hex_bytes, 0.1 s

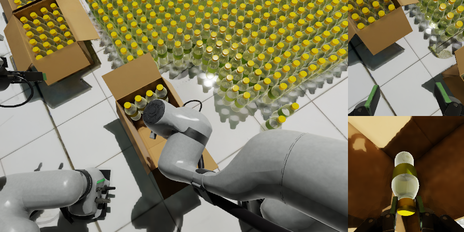R 36 761 121, 31 95 -7, 22 0 98, 34. L -488 527 295, 0 88 48, 100 0 0, 91. Camera 929, -4 96 28, 100 4 0

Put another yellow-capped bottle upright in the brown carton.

7F08047808068038009E5800800800800800800000
